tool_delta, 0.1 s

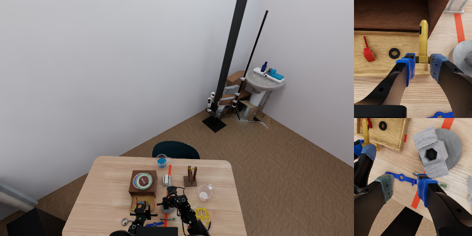R -60 1044 298, -44 89 14, 88 39 26, 31. L -185 1105 301, 11 60 79, 99 -12 -5, 20. Camera 1204, 0 71 71, 100 -1 0

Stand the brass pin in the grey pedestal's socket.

R520478512509494500499 L497515495495509498480
